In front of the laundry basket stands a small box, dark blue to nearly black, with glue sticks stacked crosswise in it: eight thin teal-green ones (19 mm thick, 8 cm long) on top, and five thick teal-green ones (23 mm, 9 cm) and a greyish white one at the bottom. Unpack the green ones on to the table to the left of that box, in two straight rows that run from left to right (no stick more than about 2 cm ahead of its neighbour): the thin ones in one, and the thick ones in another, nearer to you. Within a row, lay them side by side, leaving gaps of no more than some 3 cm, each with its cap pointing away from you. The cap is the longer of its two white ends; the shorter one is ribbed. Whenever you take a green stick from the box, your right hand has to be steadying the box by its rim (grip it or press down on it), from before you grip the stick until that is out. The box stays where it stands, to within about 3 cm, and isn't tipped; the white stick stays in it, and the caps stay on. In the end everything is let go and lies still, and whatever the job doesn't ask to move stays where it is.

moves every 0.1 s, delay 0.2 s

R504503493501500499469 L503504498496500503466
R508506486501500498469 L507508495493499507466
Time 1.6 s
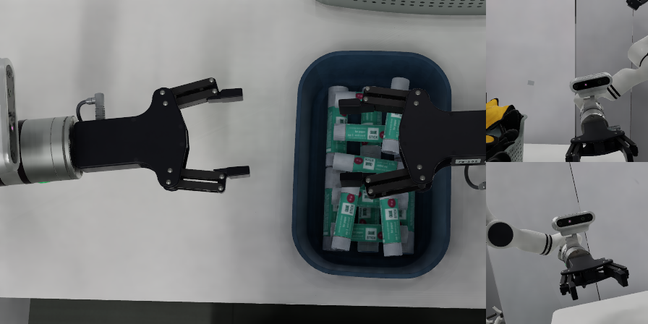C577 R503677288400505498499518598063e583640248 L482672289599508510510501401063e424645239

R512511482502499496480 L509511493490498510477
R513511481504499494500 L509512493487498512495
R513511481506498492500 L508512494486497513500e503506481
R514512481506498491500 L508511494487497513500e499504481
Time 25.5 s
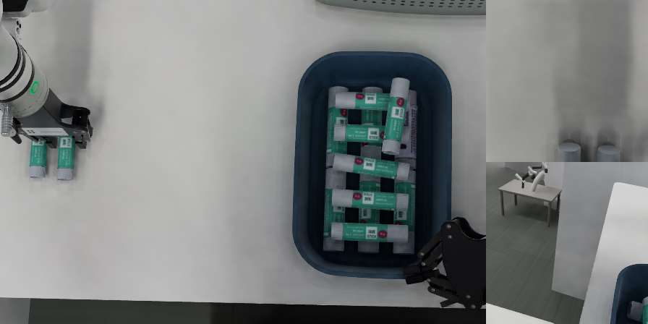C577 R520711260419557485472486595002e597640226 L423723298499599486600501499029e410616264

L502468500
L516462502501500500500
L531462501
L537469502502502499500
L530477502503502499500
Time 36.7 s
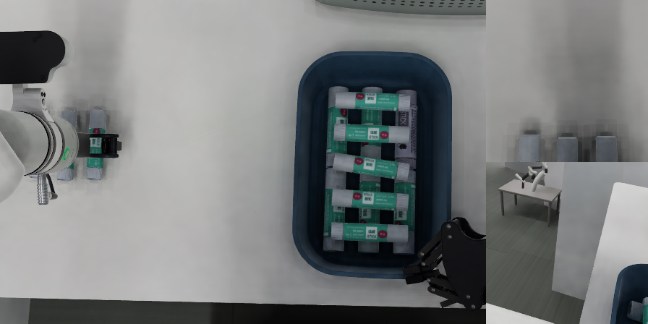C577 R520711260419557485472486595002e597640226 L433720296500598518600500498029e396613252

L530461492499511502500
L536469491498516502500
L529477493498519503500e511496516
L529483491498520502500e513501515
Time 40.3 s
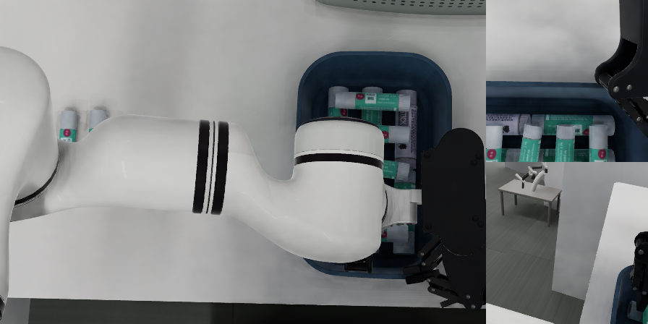C577 R519711260419557485472486595002e597640226 L509711271507600499497499400029e451615275

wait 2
L500510502
L501521502
L502520499
L503514497
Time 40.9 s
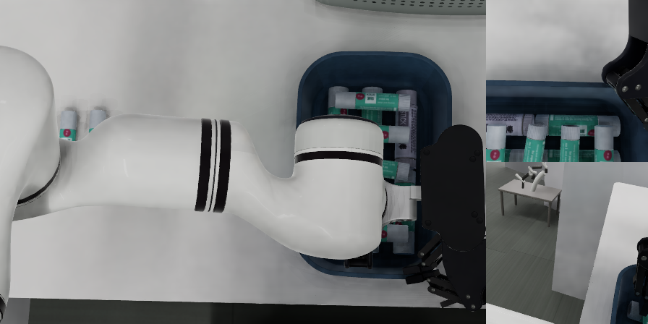C577 R519711260419557485472486595002e597640226 L508715272507600499498500400029e452616274

L502507498500501499472
L500502499500501500472
L500500499500501500483
L500500500500500500483
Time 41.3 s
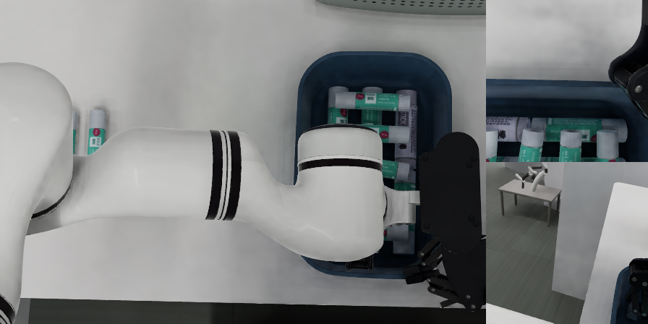C577 R519711260419557485472486595002e597640226 L509718272507600499497499400018e452618273

L501500499500500500483
L501495499
L500489499
L500476500
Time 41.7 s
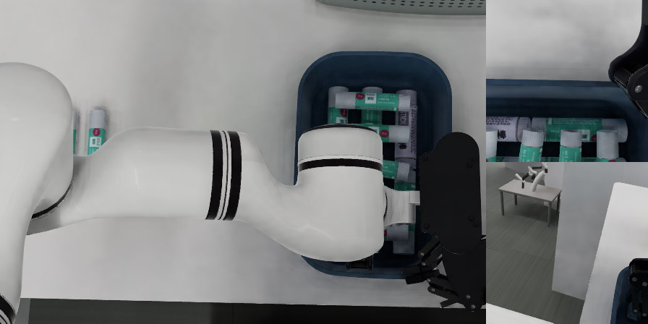C577 R519711260419557485472486595002e597640226 L509717271507600499497499400018e452617274

L500466501
L501478502
L500493502
hold
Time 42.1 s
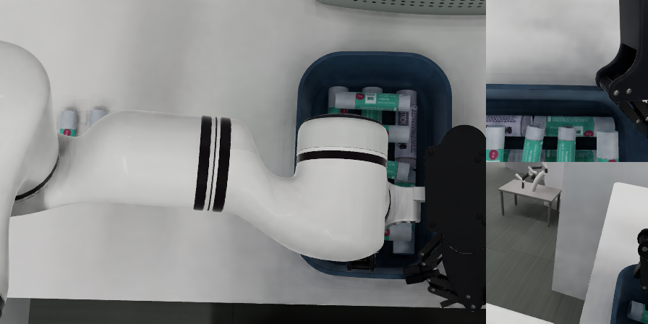C577 R519711260419557485472486595002e597640226 L509708271507600499497500400018e451613275

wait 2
L489494503500494500490
L478487507500488500490
L469488512500484501490
L467490512500481501490
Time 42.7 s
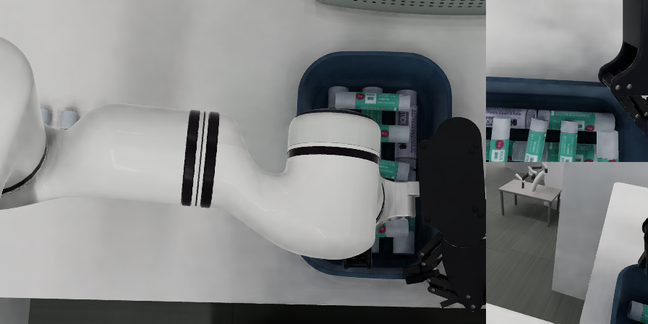C577 R519711260419557485472486595002e597640226 L503705273507600500509499400018e445612276

L465494511499480501490
L466497512500481501490
L465501511500480501490
L466504511500480501490e470509489
